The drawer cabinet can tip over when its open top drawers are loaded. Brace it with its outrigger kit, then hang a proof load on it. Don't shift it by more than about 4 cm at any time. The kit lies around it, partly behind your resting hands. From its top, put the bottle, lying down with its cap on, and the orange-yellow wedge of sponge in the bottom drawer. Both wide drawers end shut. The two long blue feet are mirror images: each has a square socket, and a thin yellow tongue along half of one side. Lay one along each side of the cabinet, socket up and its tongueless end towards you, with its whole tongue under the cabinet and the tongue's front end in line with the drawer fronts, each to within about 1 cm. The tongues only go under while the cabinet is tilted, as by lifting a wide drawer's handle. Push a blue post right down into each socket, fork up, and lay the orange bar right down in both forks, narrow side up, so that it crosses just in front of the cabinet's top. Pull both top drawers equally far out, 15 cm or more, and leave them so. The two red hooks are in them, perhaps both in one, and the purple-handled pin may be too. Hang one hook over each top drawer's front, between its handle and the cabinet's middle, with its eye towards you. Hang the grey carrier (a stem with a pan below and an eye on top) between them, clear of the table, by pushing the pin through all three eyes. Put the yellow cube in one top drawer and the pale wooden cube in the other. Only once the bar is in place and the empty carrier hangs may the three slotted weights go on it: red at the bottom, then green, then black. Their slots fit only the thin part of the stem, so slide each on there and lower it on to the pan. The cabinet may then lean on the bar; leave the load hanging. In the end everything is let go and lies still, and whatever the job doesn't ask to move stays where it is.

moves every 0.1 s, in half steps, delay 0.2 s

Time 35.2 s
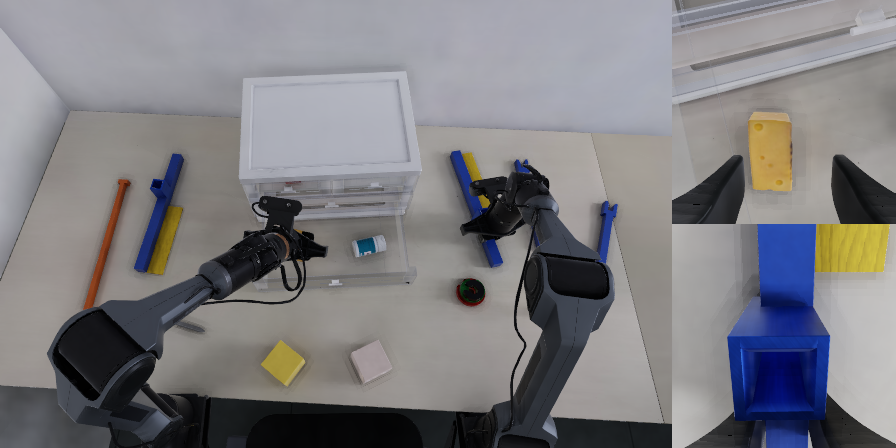C566 R589732346500600499598500520022 L481708335523585547596489473046

R498502500502500500479 L535468476512510471500
R498484500 L540478469522510473500
R498468500 L550484461530514472500
R498456500 L555488457534512472500
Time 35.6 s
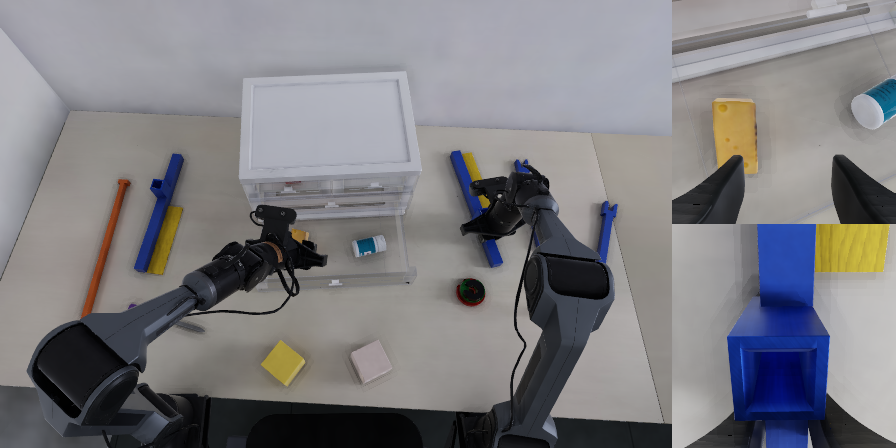C566 R589732346500600499598500520022 L485707330537580547592476467046

R498444502 L557488456536510472500
R498446506 L550482465533502478500
R501452514508500498490 L540480471529494482500
R501462514508500498490 L531484478525488490500
